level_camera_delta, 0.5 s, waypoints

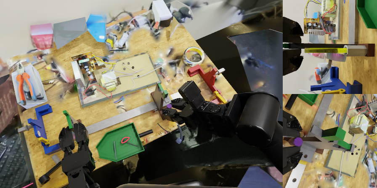R 106 735 270, -47 76 45, 70 2 72, 19. L -229 669 172, -36 34 87, -93 0 -38, 12. Camera 823, 0 91 41, 100 0 0

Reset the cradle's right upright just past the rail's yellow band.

R445492479503542500481 L500500500499500500488
